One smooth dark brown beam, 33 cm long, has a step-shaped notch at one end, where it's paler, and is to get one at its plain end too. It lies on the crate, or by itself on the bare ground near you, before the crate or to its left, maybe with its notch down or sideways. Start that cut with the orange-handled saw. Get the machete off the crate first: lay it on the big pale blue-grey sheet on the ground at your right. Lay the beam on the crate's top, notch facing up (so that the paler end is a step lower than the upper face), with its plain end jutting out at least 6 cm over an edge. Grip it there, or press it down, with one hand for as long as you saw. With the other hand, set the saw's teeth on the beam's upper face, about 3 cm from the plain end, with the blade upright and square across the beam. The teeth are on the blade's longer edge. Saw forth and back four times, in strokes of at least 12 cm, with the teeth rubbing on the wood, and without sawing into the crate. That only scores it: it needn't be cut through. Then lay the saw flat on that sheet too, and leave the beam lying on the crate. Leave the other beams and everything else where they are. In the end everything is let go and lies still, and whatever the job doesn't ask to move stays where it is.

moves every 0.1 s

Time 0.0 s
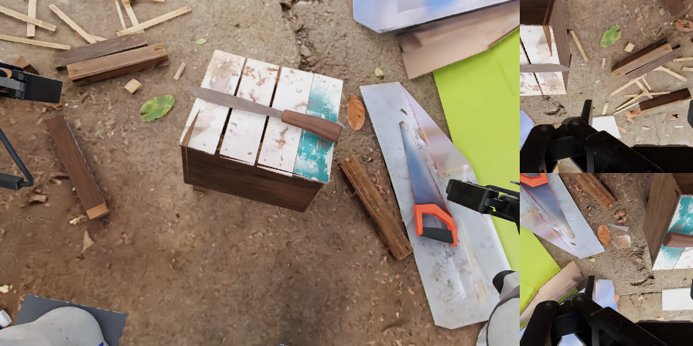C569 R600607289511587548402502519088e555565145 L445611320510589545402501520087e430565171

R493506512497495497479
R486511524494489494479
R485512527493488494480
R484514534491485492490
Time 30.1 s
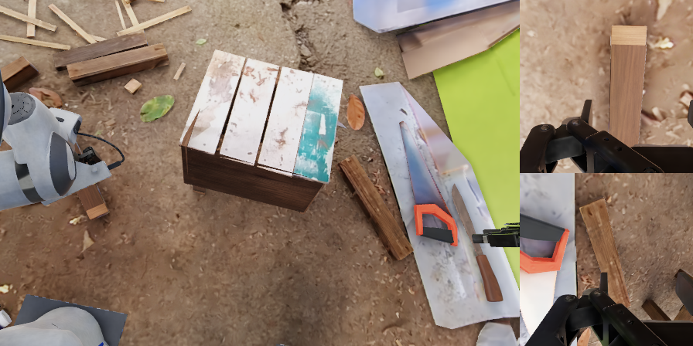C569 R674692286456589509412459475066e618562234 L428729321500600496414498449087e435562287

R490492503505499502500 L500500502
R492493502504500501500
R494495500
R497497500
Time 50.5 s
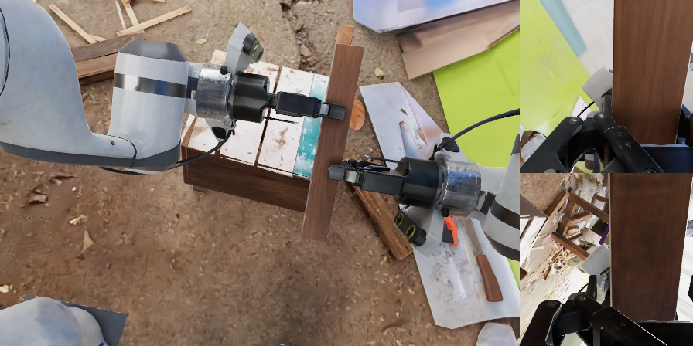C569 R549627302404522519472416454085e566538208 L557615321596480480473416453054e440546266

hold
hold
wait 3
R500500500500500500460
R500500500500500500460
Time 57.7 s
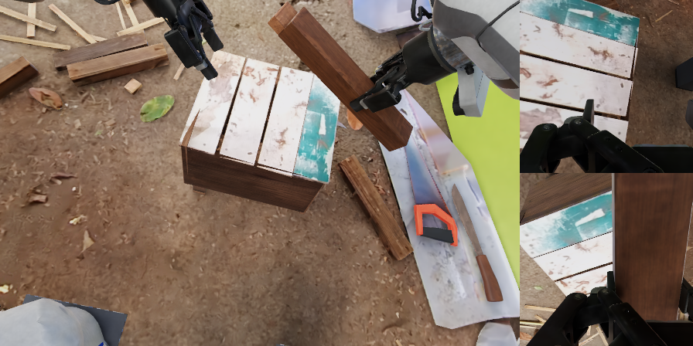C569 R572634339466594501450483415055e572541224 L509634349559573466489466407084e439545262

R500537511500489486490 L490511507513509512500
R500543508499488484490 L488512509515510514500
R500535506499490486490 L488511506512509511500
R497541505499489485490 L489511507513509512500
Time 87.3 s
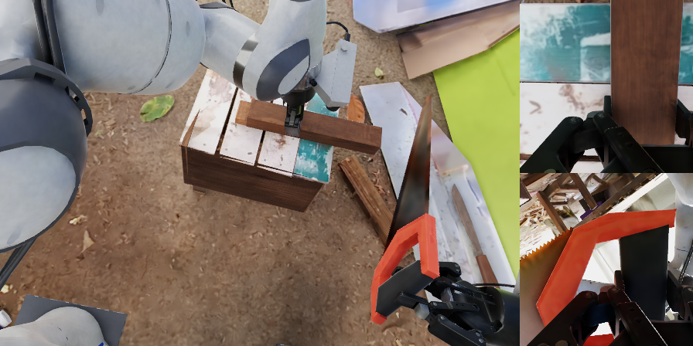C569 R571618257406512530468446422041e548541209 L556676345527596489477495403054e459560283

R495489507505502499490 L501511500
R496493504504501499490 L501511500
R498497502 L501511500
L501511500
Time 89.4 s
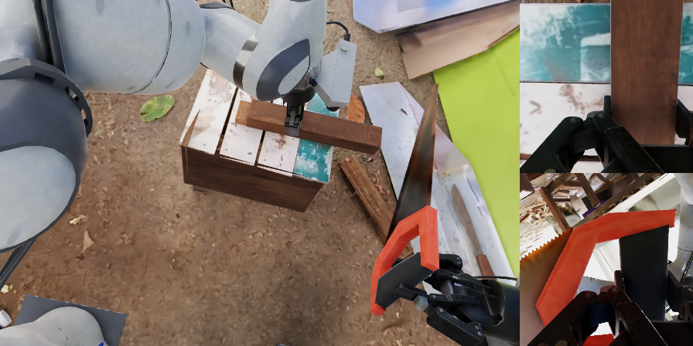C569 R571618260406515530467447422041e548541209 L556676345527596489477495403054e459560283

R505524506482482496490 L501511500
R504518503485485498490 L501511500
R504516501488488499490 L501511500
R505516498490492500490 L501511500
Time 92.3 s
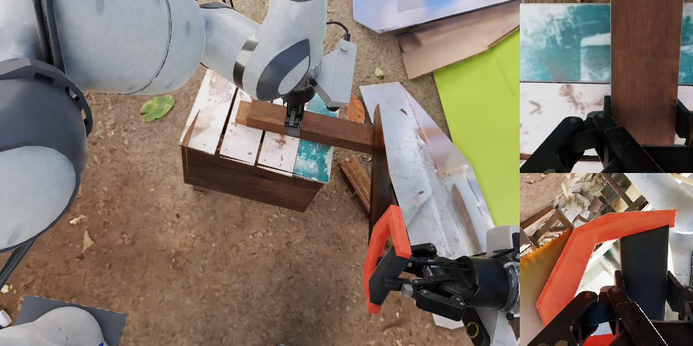C569 R573631261403521510479435427041e565539212 L556676345527596489477495403054e459560283

R500505499 L501511500
R500505499 L501511500
R500504499 L501511500
R500503499 L501511500
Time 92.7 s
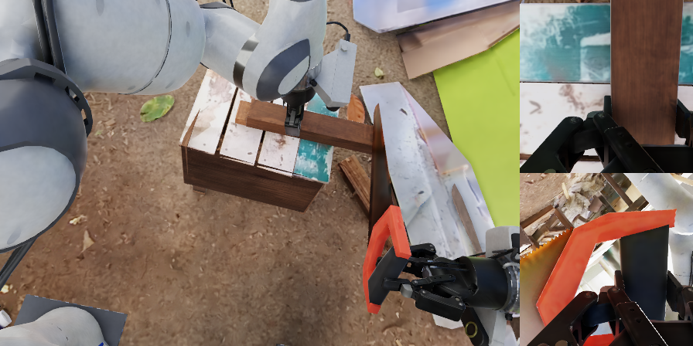C569 R573632261403521510479436426041e566539212 L556676345527596489477495403054e459560283

R500502500 L501511500
R499502500 L501511500
R499502500 L501511500
R499502500 L501511500
R499502500 L501511500
R499502500 L501511500
L501511500
L501511500
R501503508 L501511500
R503505516 L501511500
R505506525 L501511500
R506504532 L501511500
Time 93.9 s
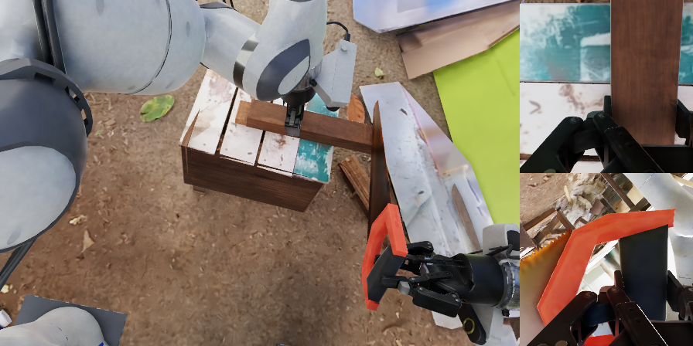C569 R573634263403522509479435427042e568539213 L556676345527596489477495403054e459560283

R508501538 L501511500
R509499540 L501511500
R509498541500501501490 L501511500
R510497541 L501511500
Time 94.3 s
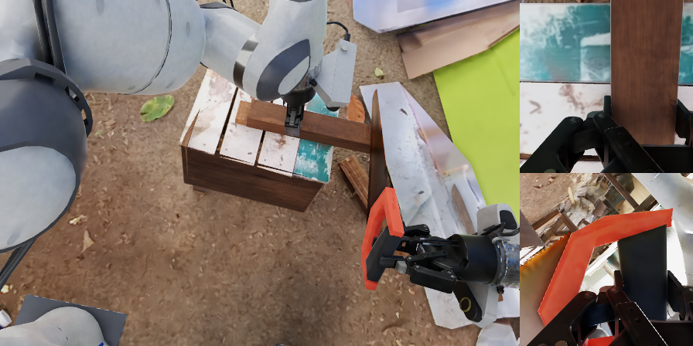C569 R575637271403523508479434428042e574539215 L556676345527596489477495403054e459560283

R510496541 L501511500
R510495542502502501490 L501511500
R510495542502502502490 L501511500
R510495542503502502490 L501511500
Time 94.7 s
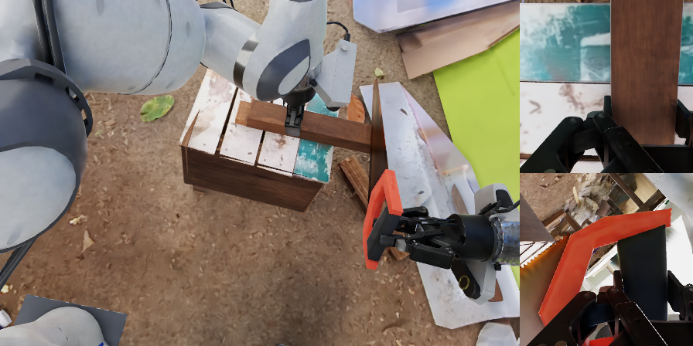C569 R577638279403524507478433429043e580540217 L556676345527596489478495403054e459560283

R511495542503502502490 L501511500
R511495542504502502490 L501511500
R511494540504502502490 L501511500
R510494537504502502490 L501511500
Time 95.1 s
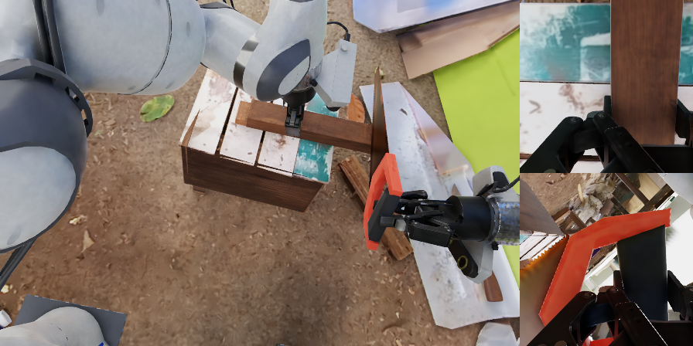C569 R579639288403524507478433429043e587542219 L556676345527596489478495403054e459560283

R509493533504502502490 L501511500
R507492527504502502490 L501511500
R506492524504502502490 L501511500
R505491523504502502490 L501511500
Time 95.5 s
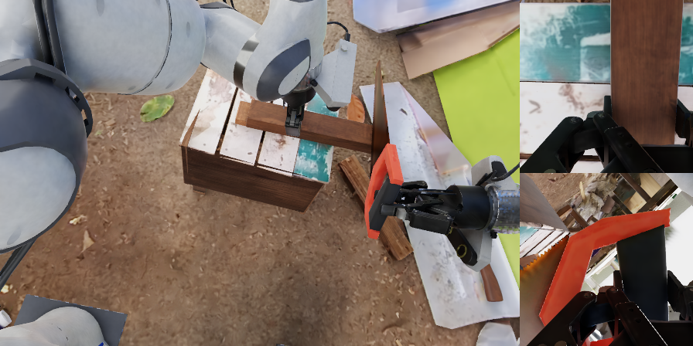C569 R580640292403524507478432430043e591543221 L556676345527596489478495403054e459560283

R505492523504502502490 L501511500
R505492523505502502490 L501511500
R505492523505501502490 L501511500
R505492522505501502490 L501511500
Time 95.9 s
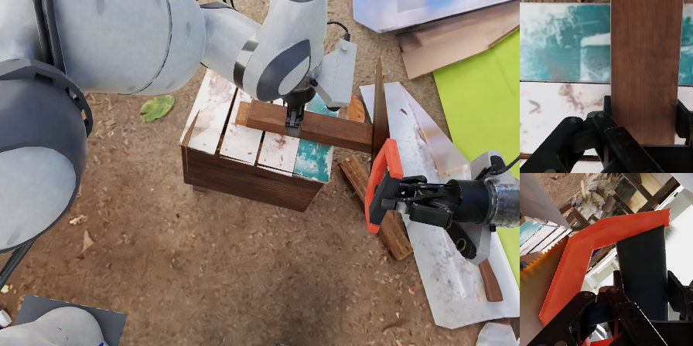C569 R581640295403523507478432430043e593544222 L556676345527596489478495403054e459560283

R505491520505501501490 L501511500
R504491516505502501490 L501511500
R504490514505502501490 L501511500
R503490512505502501490 L501511500
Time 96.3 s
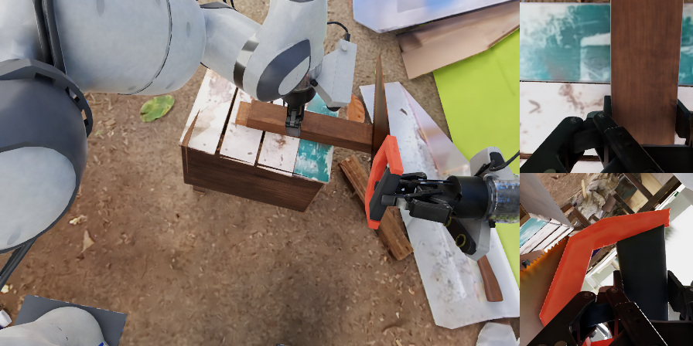C569 R581640296403523507479432430043e594544222 L556676345527596489478495403054e459560283

R503490512505502501490 L501511500
R503490512505502501490 L501511500
R502490510505501502490 L501511500
R501490506504500502490 L501511500
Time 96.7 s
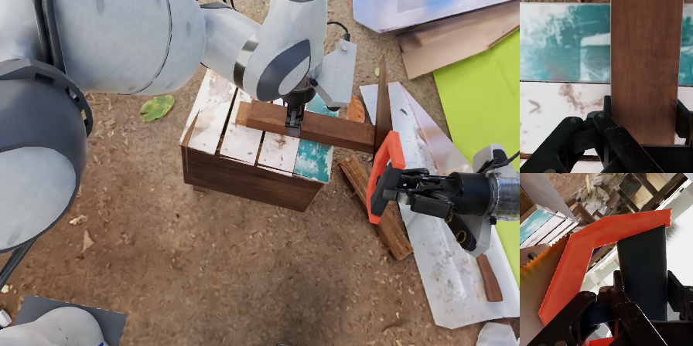C569 R582640299403523510477433429043e595545222 L556676345527596489478495403054e459560283

R500492502503499502490 L501511500
R499494499502499501490 L501511500
R498495497 L501511500
R498496497 L501511500
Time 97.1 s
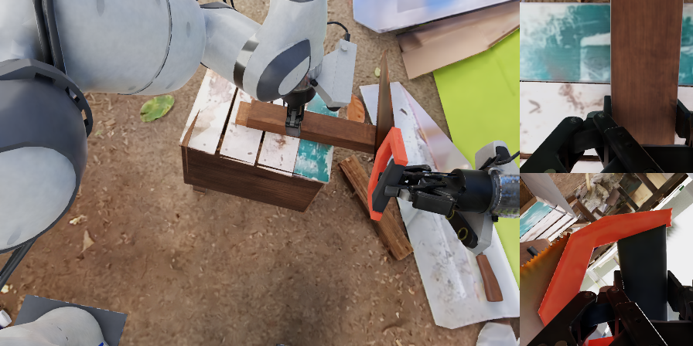C569 R582638300403522510477434428042e595545222 L556676345527596489478495403054e459560283

R499498497 L501511500
R499499498 L501511500
L501511500
L501511500
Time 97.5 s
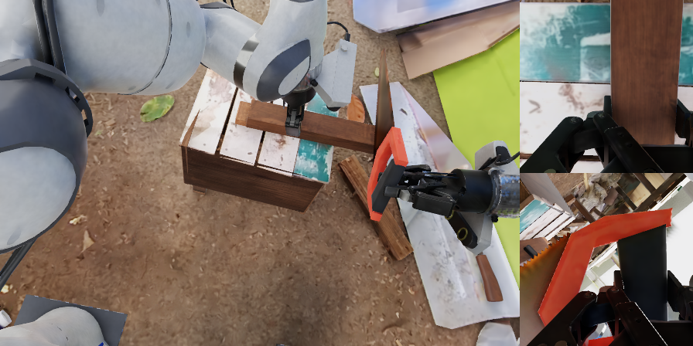C569 R582638300403522510478435428042e595545222 L556676345527596489478495403054e459560283

L501511500
R501508497 L501511500
R501515496 L501511500
R499513487 L501511500
R496510479498500500490 L501511500
R494506472497500500490 L501511500
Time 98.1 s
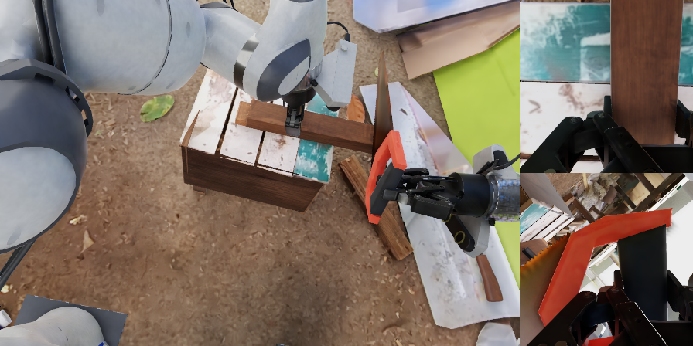C569 R581639299403521510479435427042e595545222 L556676345527596489478495403054e459560283

R493501467496500500490 L501511500
R492498463496500499490 L501511500
R491496461496500498490 L501511500
R491496460496499497490 L501511500
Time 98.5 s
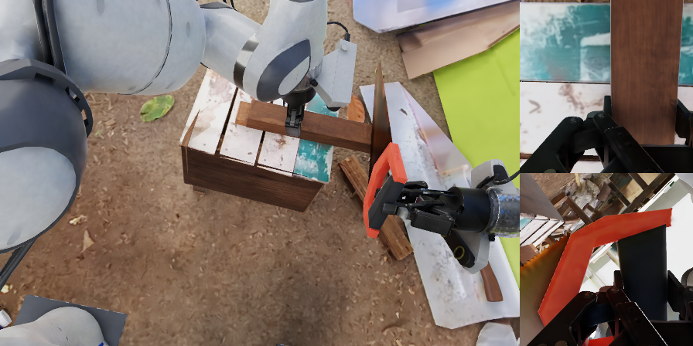C569 R579638291402518510480432429042e591543220 L556676345527596489478495403054e459560283

R490496460495499497490 L501511500
R490497459496499497490 L501511500
R490499459497500497490 L501511500
R491501458498500497490 L501511500
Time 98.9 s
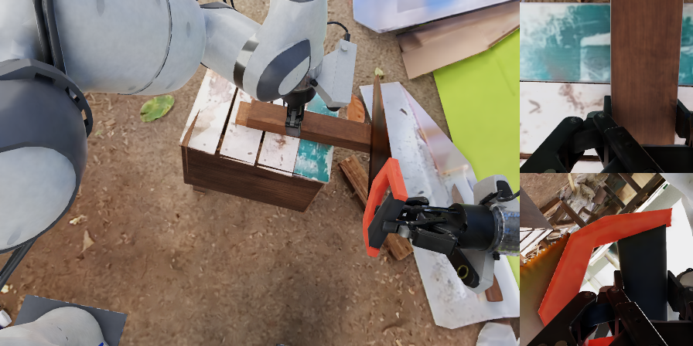C569 R577635283402518510481431431042e584541217 L556676345527596489478495403054e459560283

R491501457498500497490 L501511500
R491501457498500497490 L501511500
R491501457498499497490 L501511500
R491501458498499497490 L501511500
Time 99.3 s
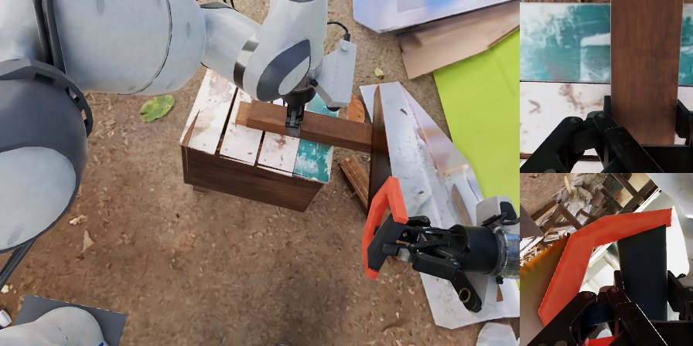C569 R575634273402518510480431430042e577539214 L556676345527596489478495403054e459560283

R491501458497499497490 L501511500
R490500458497500498490 L501511500
R490500458497500498490 L501511500
R494500476498500498490 L501511500
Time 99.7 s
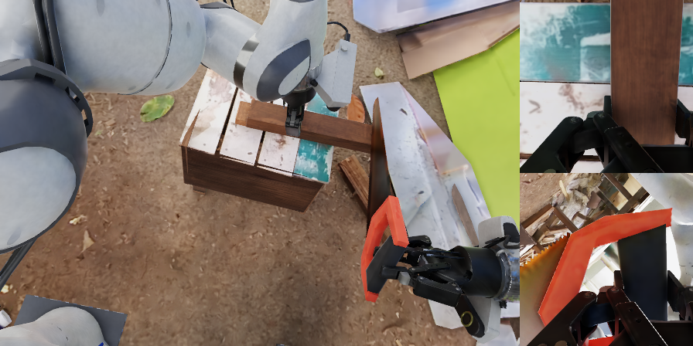C569 R573633265402518510480431430042e571539212 L556676345527596489478495403054e459560283

R498500495498500497490 L501511500
R501503509498499498490 L501511500
R504504519498499498490 L501511500
R506506527497500499490 L501511500
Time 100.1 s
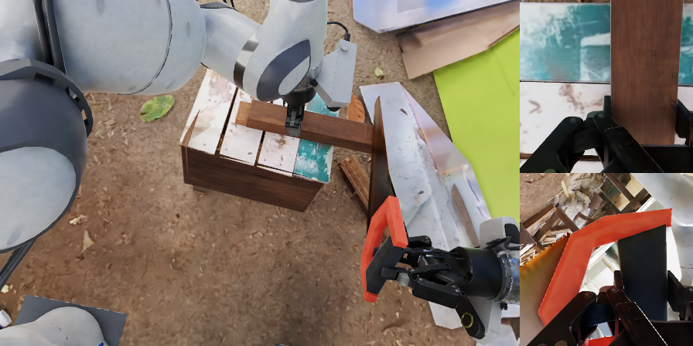C569 R572632266402520510479432430042e569539212 L556676345527596489478495403054e459560283

R508507532497500499490 L501511500
R510508534496500500490 L501511500
R511508534496500500490 L501511500
R511509534496500501490 L501511500
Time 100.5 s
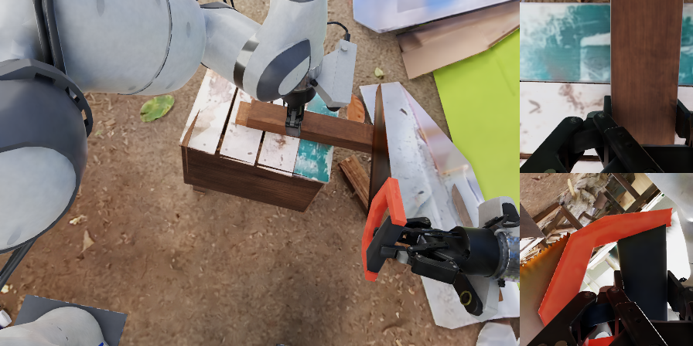C569 R574633275403521510478432430042e574539214 L556676345527596489478495403054e459560283

R511509535496500501490 L501511500
R511509535496500501490 L501511500
R511509536496500501490 L501511500
R511509536497500500490 L501511500
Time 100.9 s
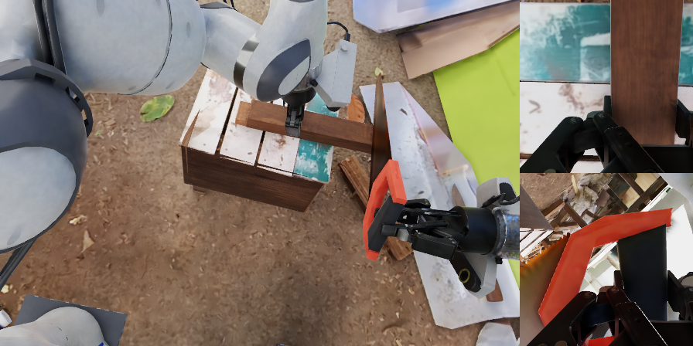C569 R576634283403520510478432430042e581540217 L556676345527596489478495403054e459560283

R511509536497500500490 L501511500
R510509534497500500490 L501511500
R509508531496501501490 L501511500
R508508527496501501490 L501511500
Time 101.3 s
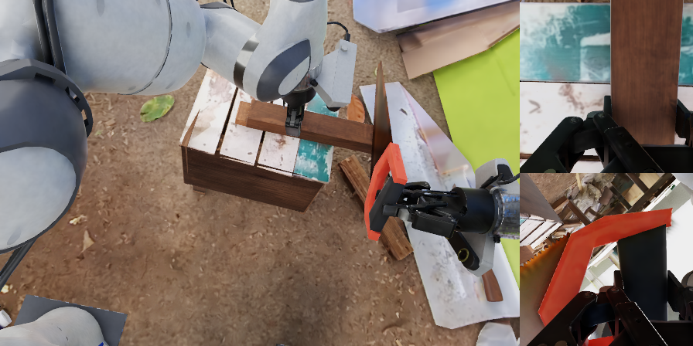C569 R578635291403520510479432429042e587542219 L556676345527596489478495403054e459560283

R507507520496501501490 L501511500
R506507517496501500490 L501511500
R505507516497501500490 L501511500
R505507516497501499490 L501511500
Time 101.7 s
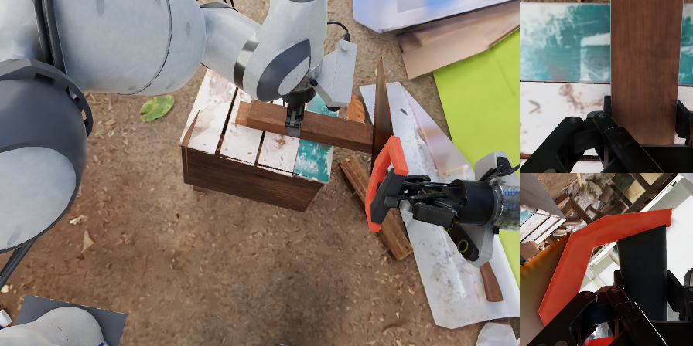C569 R580636295402520510479432430042e590543221 L556676345527596489478495403054e459560283

R504507517497501499490 L501511500
R504507517496501499490 L501511500
R504507517496501500490 L501511500
R504506513496501500490 L501511500
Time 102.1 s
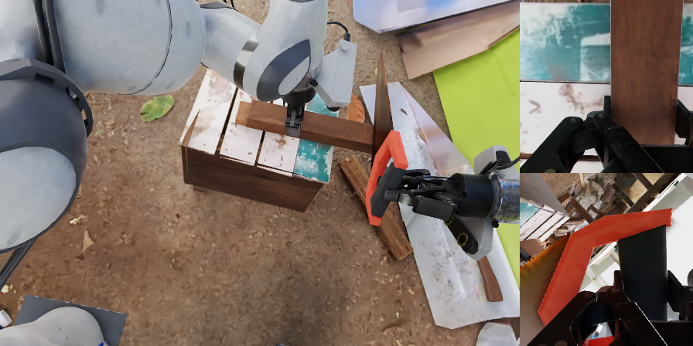C569 R580636297403520510479432430042e592544222 L556676345527596489478495403054e459560283

R503506511497501500490 L501511500
R503506508497501500490 L501511500
R502506507497501499490 L501511500
R502506507497501499490 L501511500
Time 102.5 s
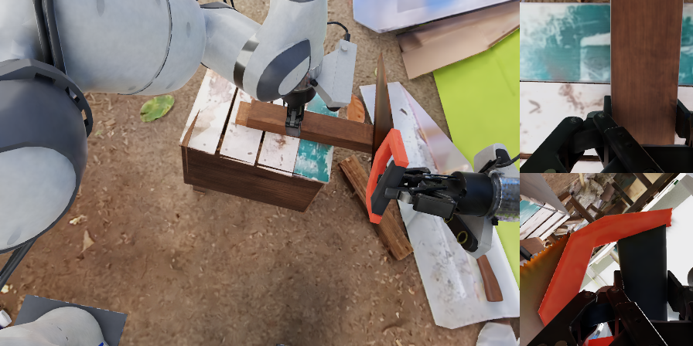C569 R581636299402520510479432430042e593544222 L556676345527596489478495403054e459560283

R502506507497501499490 L501511500
R501505506497500500490 L501511500
R501503504 L501511500
R501502502 L501511500
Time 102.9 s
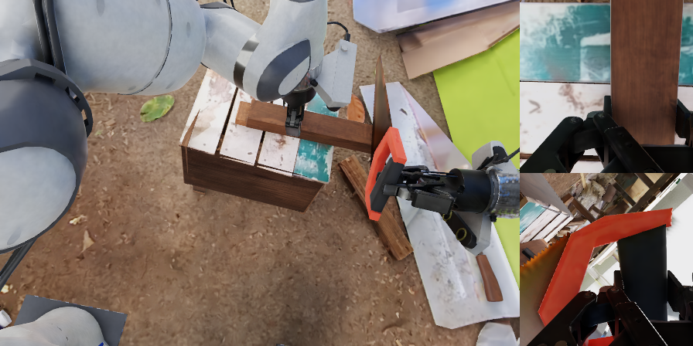C569 R581638300403520510479430431042e594545223 L556676345527596489478495403054e459560283

L501511500
L501511500
R500500498 L501511500
R500500498 L501511500
R500500497 L501511500
R500500497 L501511500
R500500497 L501511500
R500500497 L501511500
R500500497 L501511500
R500500497 L501511500
R500500497 L501511500
R500500497 L501511500
R500500497 L501511500
R500500497 L501511500
R500500498 L501511500
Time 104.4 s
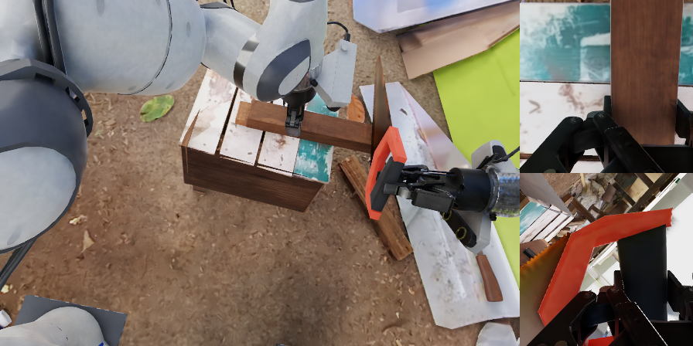C569 R581638301403520510479430432042e595545223 L556676345527596489478495403054e459560283

R500500498 L501511500
L501511500
L501511500
L501511500
R499502499 L501511500
R500504498 L501511500
R498503489 L501511500
R495502480 L501511500
R493501472 L501511500
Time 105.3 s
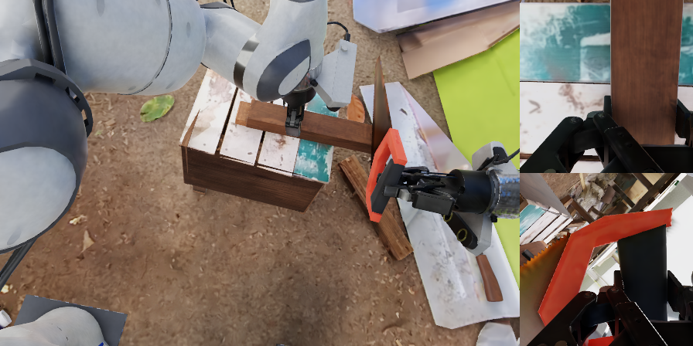C569 R581638299403520509479430431042e594544223 L556676345527596489478495403054e459560283

R491500466 L501511500
R490499463 L501511500
R489499462 L501511500
R488499462 L501511500
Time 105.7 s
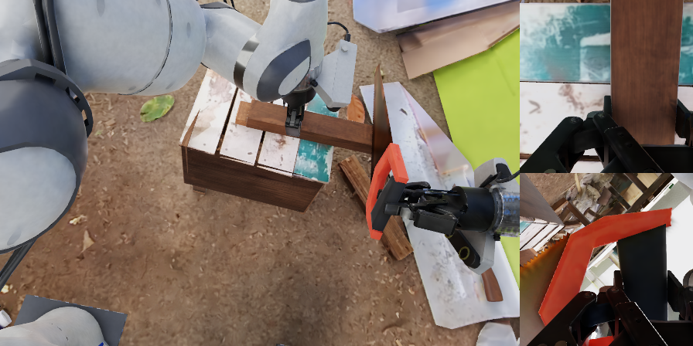C569 R580637290402520509479430431042e589542220 L556676345526596489478495403054e459560283

R488500463 L501511500
R488499463 L501511500
R488499463 L501511500
R488499463 L501511500
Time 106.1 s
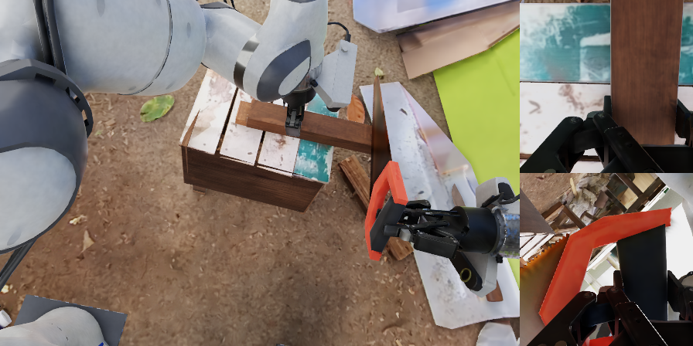C569 R578636281402520509479430431043e583540217 L556676345526596489477495403054e459560283

R488499464 L501511500
R488499464 L501511500
R488498464 L501511500
R488498464 L501511500
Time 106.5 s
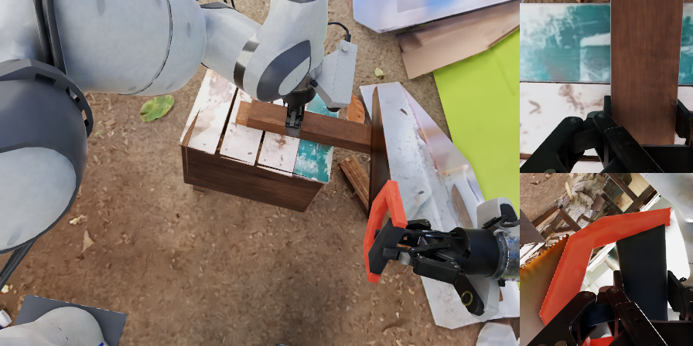C569 R575635272402520509480430431043e576539214 L556676345526596489477495403054e459560283

R489498465 L501511500
R489497465 L501511500
R489496466 L501511500
R492496485 L501511500
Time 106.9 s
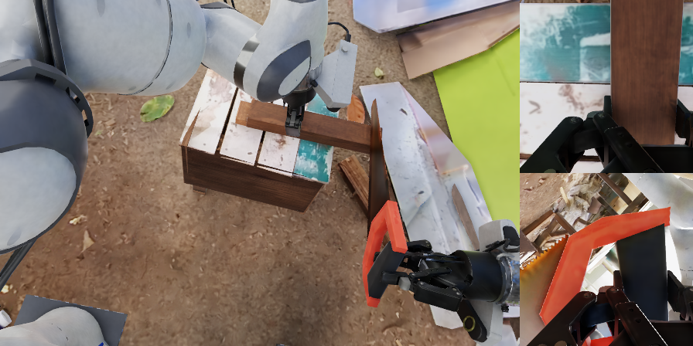C569 R573634263402520509479430432043e571539211 L556676345526596489477495403054e459560283

R496496504 L501511500
R500499519 L501511500
R503500529 L501511500
R505501538 L501511500
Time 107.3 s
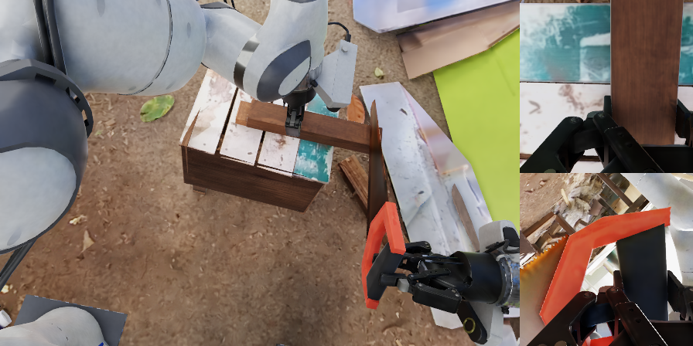C569 R573634264403522508479430432043e569539211 L556676345526596489477495403054e459560283

R508503543 L501511500
R510503546 L501511500
R511504546 L501511500
R511504547 L501511500
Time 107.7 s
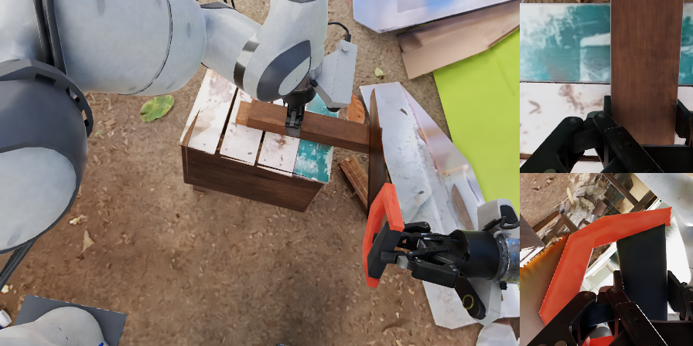C569 R574634273403523508478430432043e574539213 L556676345526596489477495403054e459560283

R511504547501502502490 L501511500
R510504547501502502490 L501511500
R510504547500502502490 L501511500
R510504547500502503490 L501511500
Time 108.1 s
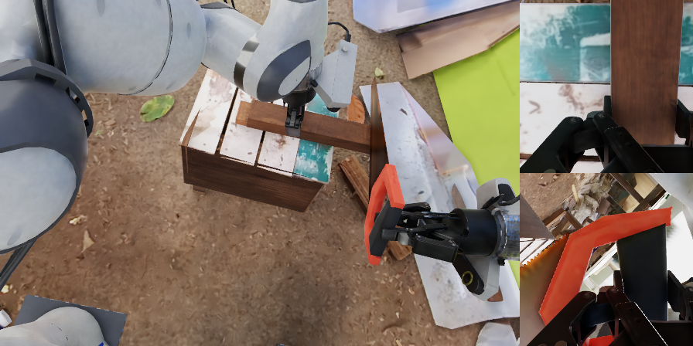C569 R577636282403523508478430432043e581540216 L556676345526596489477495403054e459560283

R510504548500502503490 L501511500
R510505548501502503490 L501511500
R510505548501502503490 L501511500
R509505548501502503490 L501511500
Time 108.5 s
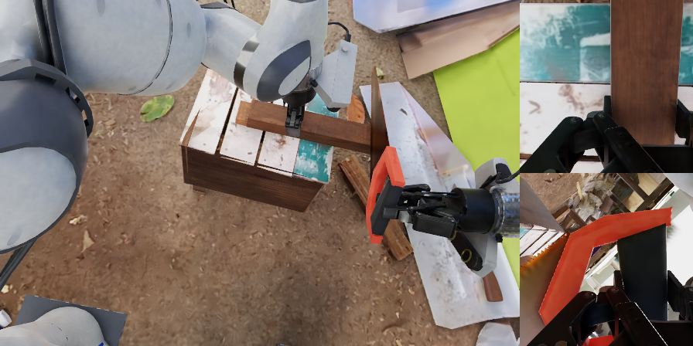C569 R579637291403523507478430432042e587542220 L556676345526596489477495403054e459560283

R509505548501502503490 L501511500
R505506530501503503490 L501511500
R501506512501503503490 L501511500
R498503496500503503490 L501511500
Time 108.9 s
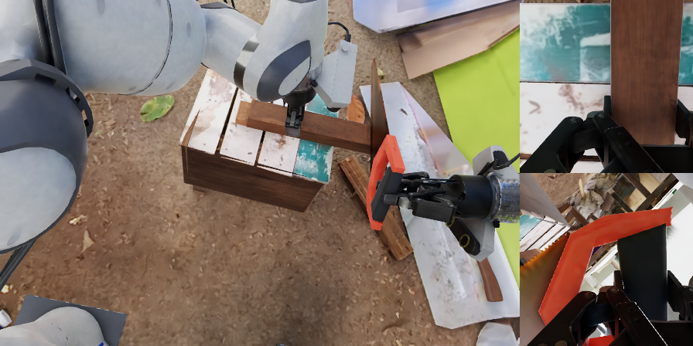C569 R581638296403523507479431431042e591543222 L556676345526596489477495403054e459560283

R495502487500503503490 L501511500
R493501478500503503490 L501511500
R491499471500503502490 L501511500
R490499466499502501490 L501511500
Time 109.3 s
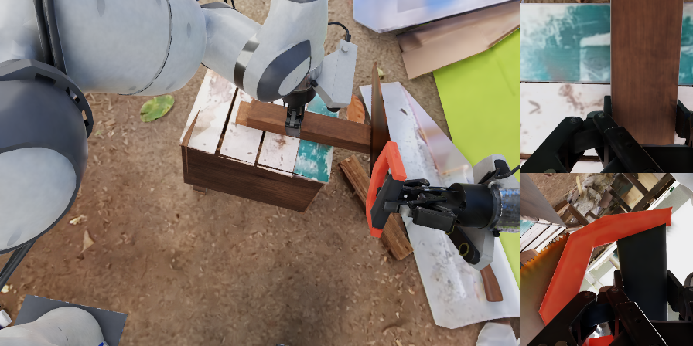C569 R580637292403521508479431431042e590543221 L556676345526596489477495403054e459560283

R489499464 L501511500
R488499464 L501511501
R488499464 L501511501
R488499464 L500511501
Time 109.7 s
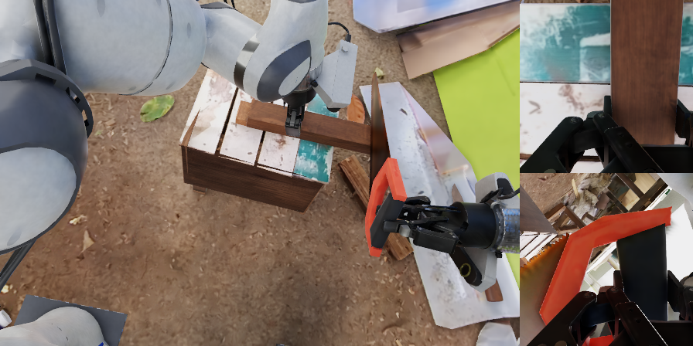C569 R578636283403521508479431431043e584541217 L556676345526596489477495403054e459560282

R488499464 L500511501
R488499464 L500511501
R488499464 L500511501
R488498464 L500511501
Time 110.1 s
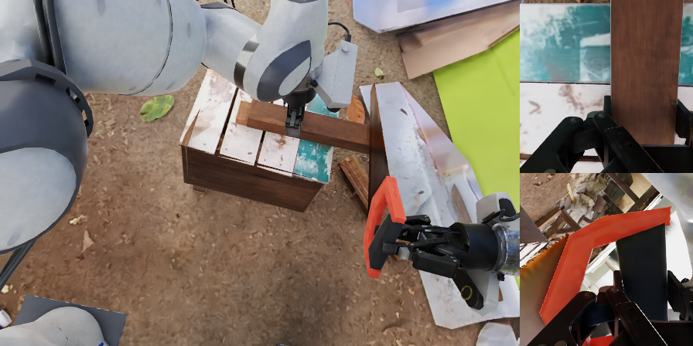C569 R576636275403521508479431431043e579539214 L556676345526596489477495403054e459560282

R489498465 L500511501
R491499474 L500511501
R491499477 L500511501
R492499480 L500511501
